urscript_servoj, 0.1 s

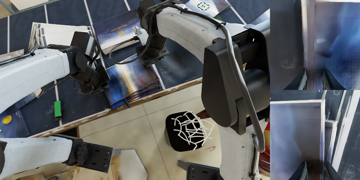R joints 34 130 105 -58 -10 -3, 370 53 44, 0 21 -98, 60 -78 -17, 22. L joints 0 85 44 -42 7 -40, 248 206 36, 11 -13 -99, 62 -77 17, 21. Camera 58 1 562, 34 15 -93, 17 -98 -9
servoj([0.5906, 2.2656, 1.8275, -1.0123, -0.1759, -0.0444]) # right
rq_move(198) # right
servoj([-0.0060, 1.4886, 0.7696, -0.7400, 0.1271, -0.6971]) # left
rq_move(200) # left

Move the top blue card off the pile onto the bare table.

servoj([0.5727, 2.2468, 1.9095, -1.0970, -0.4033, -0.0831]) # right
rq_move(199) # right
servoj([0.0403, 1.3814, 0.7806, -0.6716, 0.3001, -0.6447]) # left
